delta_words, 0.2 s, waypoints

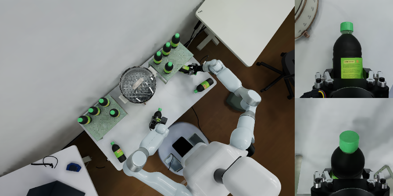R 340 1534 448, -67 73 12, -36 -18 -91, 66. L 73 1525 1, -9 97 25, 92 17 -34, 65. Camera 1594, 0 99 13, 100 0 0

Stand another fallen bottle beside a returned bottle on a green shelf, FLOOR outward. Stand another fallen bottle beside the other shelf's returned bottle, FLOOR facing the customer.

R left 2 up 3 away 1 tipleft 1 close 40 L left 1 up 3 away 3 tipaway 0 close 41
